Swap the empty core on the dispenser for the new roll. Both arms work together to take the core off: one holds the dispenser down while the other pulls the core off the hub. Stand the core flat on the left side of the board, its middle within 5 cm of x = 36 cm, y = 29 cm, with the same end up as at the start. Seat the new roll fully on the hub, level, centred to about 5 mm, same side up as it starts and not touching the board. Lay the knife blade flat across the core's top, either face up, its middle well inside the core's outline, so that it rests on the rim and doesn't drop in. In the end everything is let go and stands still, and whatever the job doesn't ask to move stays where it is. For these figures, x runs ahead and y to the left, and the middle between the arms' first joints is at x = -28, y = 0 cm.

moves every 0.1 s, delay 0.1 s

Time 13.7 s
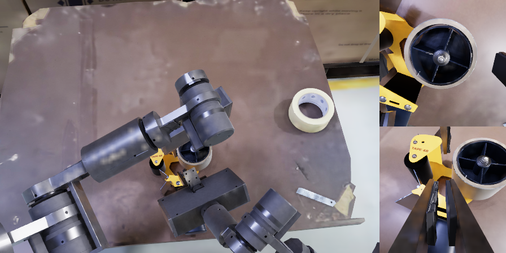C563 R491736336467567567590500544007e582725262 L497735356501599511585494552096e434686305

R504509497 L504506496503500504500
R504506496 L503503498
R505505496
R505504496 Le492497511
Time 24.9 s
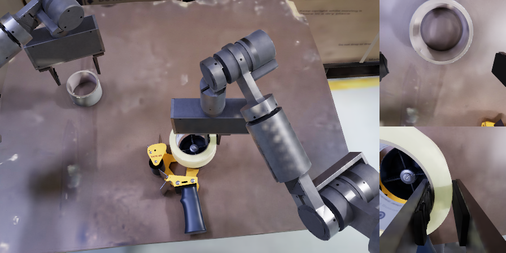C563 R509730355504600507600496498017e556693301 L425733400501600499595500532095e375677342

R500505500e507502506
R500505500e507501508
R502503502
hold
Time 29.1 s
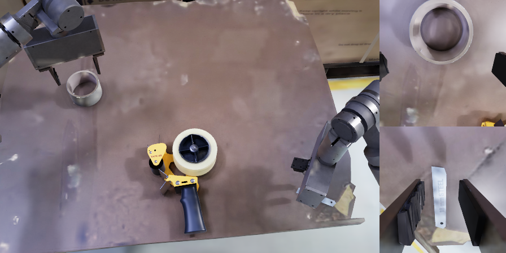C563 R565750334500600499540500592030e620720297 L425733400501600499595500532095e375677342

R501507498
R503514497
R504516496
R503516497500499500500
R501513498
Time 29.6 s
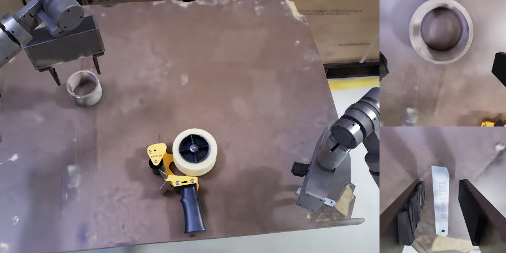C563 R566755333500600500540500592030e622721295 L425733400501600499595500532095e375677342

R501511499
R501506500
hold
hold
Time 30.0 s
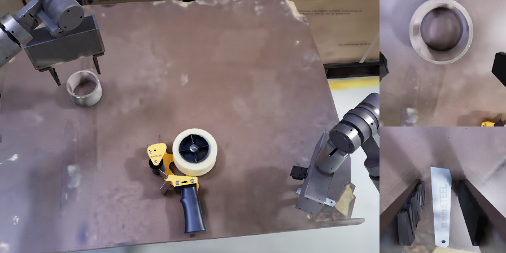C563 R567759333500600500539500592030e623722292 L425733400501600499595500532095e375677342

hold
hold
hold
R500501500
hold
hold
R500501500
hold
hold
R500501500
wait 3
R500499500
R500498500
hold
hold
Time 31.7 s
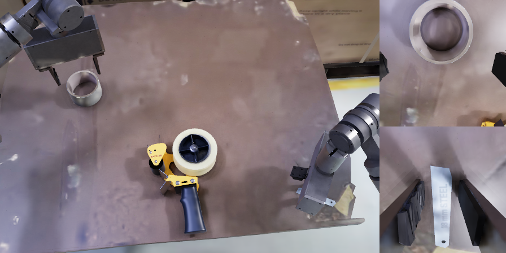C563 R567760333500600499539500592030e623722292 L425733400501600499595500532095e375677342

hold
R500500500500500500493
R500501500500500500493
R500501500500500500484
R500500500500500500485
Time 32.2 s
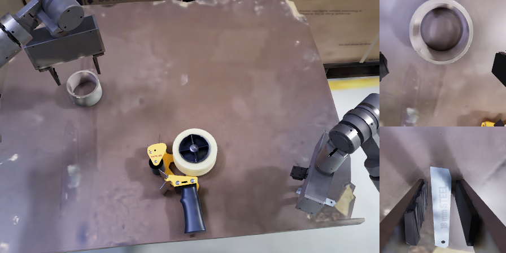C563 R567759333500600500539500592025e623722292 L425733400501600499595500532095e375677342

R500500500500500500494
R500501500500500500495
R500500500500500500494
R500500500500500500504
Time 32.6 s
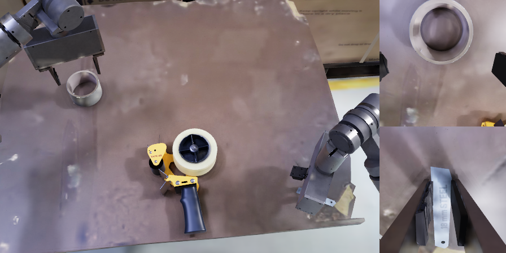C563 R567760333500600500539500592016e623722292 L425733400501600499595500532095e375677342

hold
hold
hold
R498493502 L508498497502502500500
R497485503 L516496494504504500500
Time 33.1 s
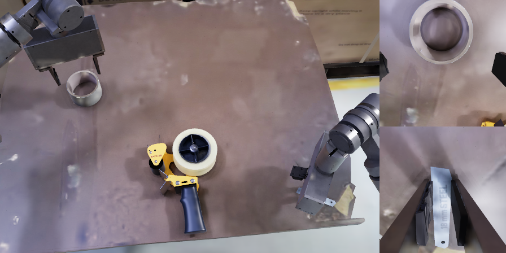C563 R567760333500600500539500592016e623722292 L425733400501600499595500532095e375677342

R489476511500504500500 L533492487506508499486
R481469518500509500500 L548488481509512499486
R478475519501519501500 L555487479510514499485
R479484518501528501500 L558486477511515499488
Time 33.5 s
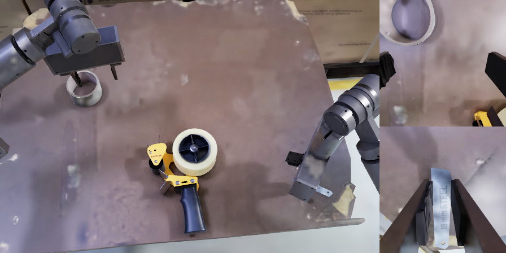C563 R563750337501600499545501589016e616719299 L438729395502600509598496521083e379680340

R479486516500531500500 L559486476512515499484
R479487516500530500500 L558488477511514499487e533507489
R478486517500530501500 L560490475511514499485e536507487
R479486517500530501500 L561492473511515499488
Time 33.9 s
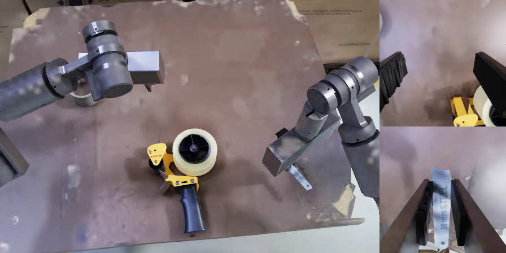C563 R553743346500600500584500555016e600715303 L467722384509596527600493495057e393682336

R479486516500530500500 L560494474510514500491
R478486516500531500500 L560495473509513500494
R478487516500530501500 L558498473509513499493
R479487517500530501500 L559500473510513499495e534502481
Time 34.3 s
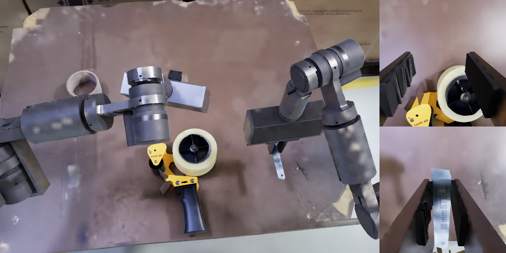C563 R545738354500600500600500510016e587709306 L492720373517591539596494474044e407682330

R479486517500530500500 L559502472510513500494e535501479
R479486516500529500500 L559502470509513500495
R500500500500500500500 L500500500500500500500
R500500500500500500500 L500500500500500500500
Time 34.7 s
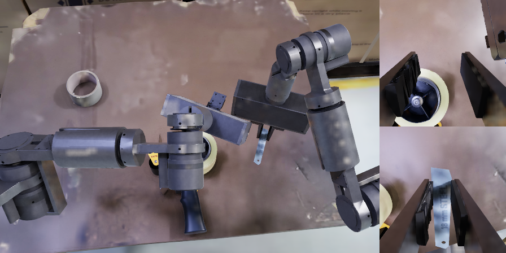C563 R539734359500600500598500479016e577704307 L510720364523586546592496461037e418682324

R498500509500519498500 L522501496504505499500
R494497502500504500500 L511500493501503500500
R500500500
hold
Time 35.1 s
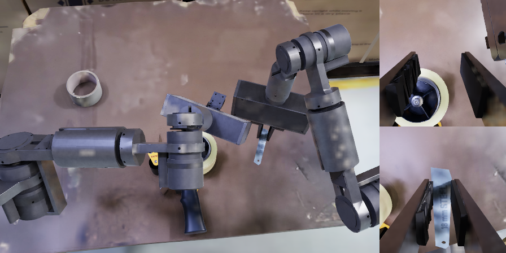C563 R539734360501600500596499472016e577704307 L512720364524585546591497459036e418682324

hold
L499500492500500500495
L498500484500500500495
R497498502500503500500 L509501479502502500500
R495497503500506500500 L520502476504505500500
R492495505500509501500 L530502487504507500500
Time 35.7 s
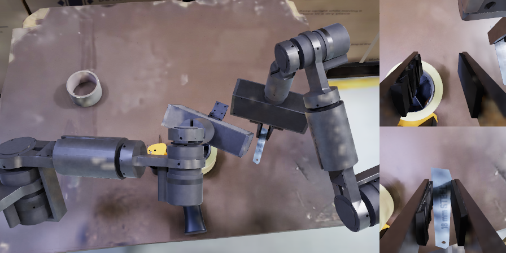C563 R539734360501600500595499469016e576703307 L514720357525584548590498457032e420683322

R490494506500510501500 L536502499504507500500
R489493506500510501500 L527500502504505500500
R490493506500511501500 L516499501503503500500e507489503
R492495504500508500500 L507500501e502490506
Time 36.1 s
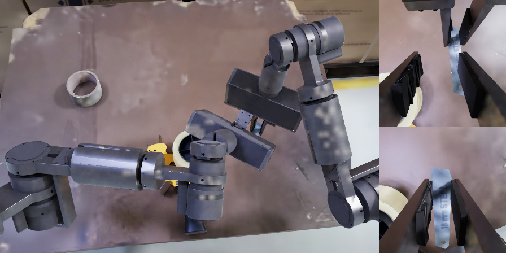C563 R535732362500600500590500456016e572700308 L526721355529582550586500449032e426680319

R494496503501505500500
R497498502
hold
hold
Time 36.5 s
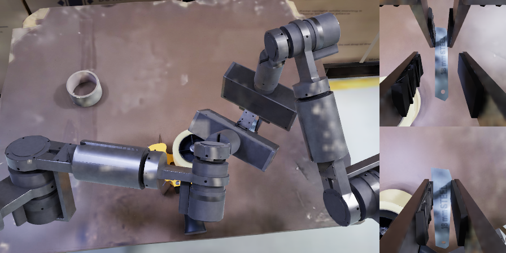C563 R533730364500600500586500449016e570698308 L528721356530581551586501448032e427678320

hold
L501506502
L503511504
L503517505
L502521505
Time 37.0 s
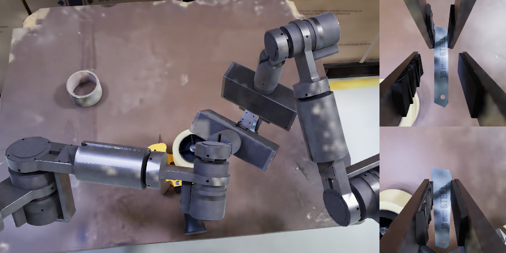C563 R533730364500600501586500449016e570698308 L529724357530581551586500448032e427679319

L501517503
L500512501
L500506500500500500477e499497504
L500502500500500500477e499495505
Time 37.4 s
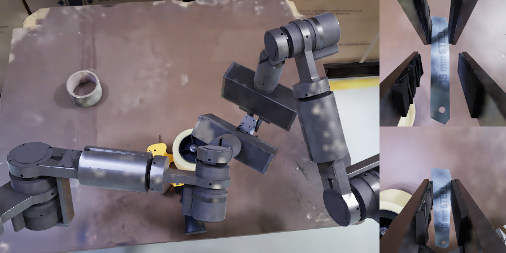C563 R533730364500600501586500448016e570698308 L529730358530581550586500448024e427680318

L500500502500500500492
L500500501500500500494
L500500500500500500494
L500500500500500500494
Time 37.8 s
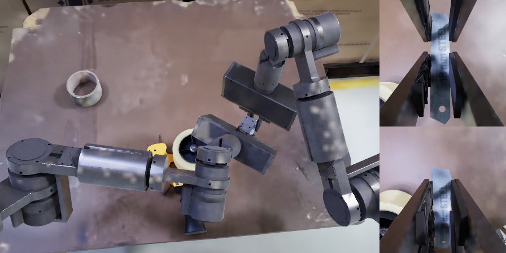C563 R533730364500600501586500448016e570698308 L529731358530581550586500448015e426679319

hold
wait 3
R500500499499500500514
R500500499499500500512
hold
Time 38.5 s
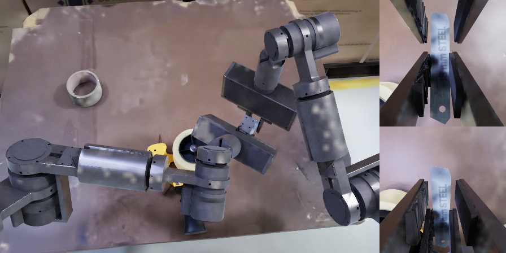C563 R533730364500600500586500448026e570698309 L529731358530581550586500448015e426679319

hold
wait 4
R503494504
R506488509
R526489510501500500506 L496499493
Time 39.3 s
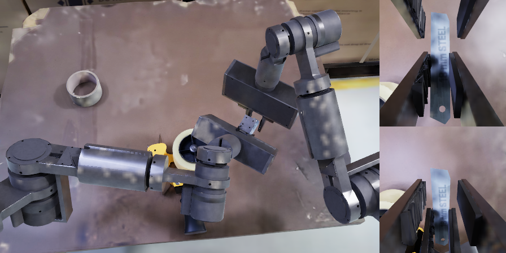C563 R533729364500600500586500448028e570697309 L529731358530581550586500448015e426679319

R544491509501500500506 L492498486
R544494508500500500507 L474498497
R540495507500500500505 L457497510e459510522
R528497504 L448498522
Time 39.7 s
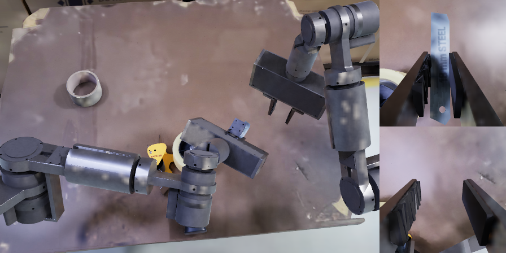C563 R550724368500600500586500449038e579699314 L521730356530581550586500448015e419682323

R516499502 L446498529
R508500501 L444498530
R502500501 L444499530
L444501529e448513506
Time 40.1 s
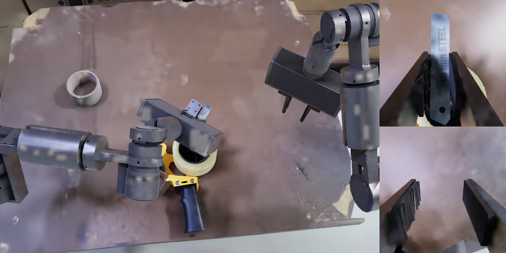C563 R556724369500600500586500448038e584700315 L498729368530581550586500448015e397686331

L444502528e448513501
L443505525
L442505525
L441507525
